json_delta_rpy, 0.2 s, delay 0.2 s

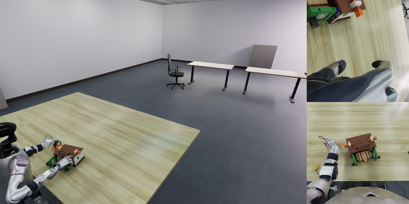R 243 -251 215, 73 29 -62, 68 -20 70, 40, tips -2 70 136, 0 124 134, -12 81 87, -26 81 86, -39 85 77. L 374 253 32, 0 0 -100, 81 59 0, 71, tips -5 55 137, -6 145 132, 12 82 88, 27 82 88, 40 85 79. Camera -206 -1270 1109, 76 50 -41, 55 -84 0

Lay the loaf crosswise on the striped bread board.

{"right": {"grip": 0.48}, "left": {"position": {"x": -0.8, "y": -0.1, "z": -0.1}, "rotation": {"roll": 0.0, "pitch": 0.6, "yaw": 0.0}, "grip": 0.12, "thumb": {"thumb_x": 0.9, "thumb_y": 2.9, "thumb_z": -0.4}, "index": {"index_x": 0.7, "index_y": -2.4, "index_z": 0.2}}}
